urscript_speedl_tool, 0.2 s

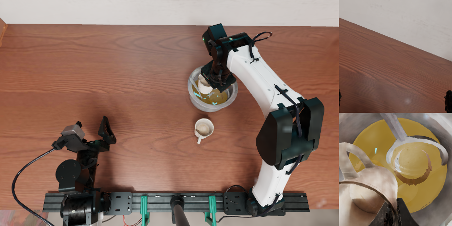R 166 666 337, 5 99 9, 62 4 -79, 6. L -234 614 177, -3 15 99, 94 -34 8, 95. Camera 785, 1 95 32, 100 -1 0

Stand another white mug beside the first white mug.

speedl(in_tool([-0.004, 0.078, -0.155, -0.09, -0.10, -0.17]), a=5) # right
rq_move(255) # right
speedl(in_tool([0.000, 0.000, 0.000, 0.00, 0.00, 0.00]), a=5) # left
rq_move(2) # left
